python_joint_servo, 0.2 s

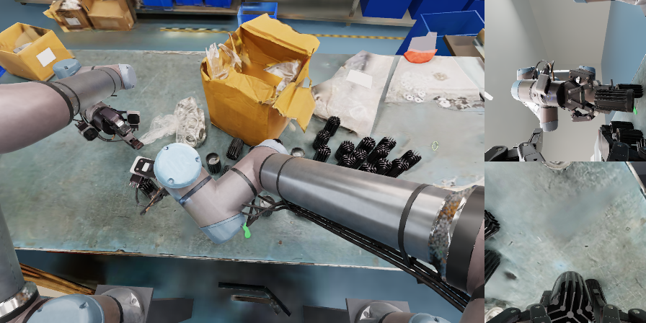R joints 137 -71 109 -153 -88 2, 338 225 135, 27 34 -90, -73 69 4, 48. L joints 97 -42 73 -18 -136 100, 455 345 200, -57 -81 15, -9 -13 -99, 66. Camera 72 -1 750, 50 4 -87, 5 -100 -2
right.servo_j([2.398, -1.243, 1.898, -2.663, -1.537, 0.039])
right.gripper.move(0.048)
left.servo_j([1.696, -0.740, 1.275, -0.313, -2.382, 1.748])
left.gripper.move(0.066)

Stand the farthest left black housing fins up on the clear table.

right.servo_j([2.430, -1.090, 1.598, -2.083, -1.567, 0.117])
right.gripper.move(0.009)
left.servo_j([1.699, -0.733, 1.265, -0.308, -2.379, 1.745])
left.gripper.move(0.065)
